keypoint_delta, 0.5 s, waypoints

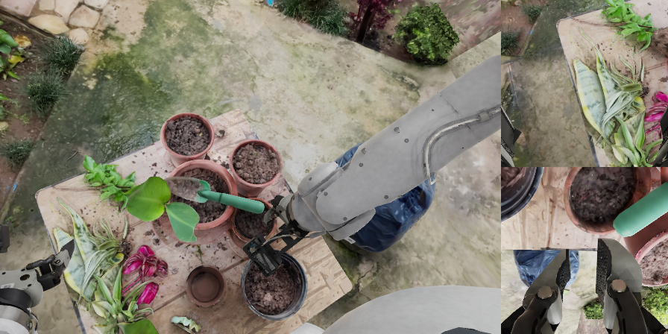R 173 725 239, -13 98 16, -67 -20 71, 21. L -273 661 148, -18 58 80, 97 -1 22, 121. Camera 890, 14 89 44, 99 -15 0

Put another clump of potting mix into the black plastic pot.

R440520659604478511606494527
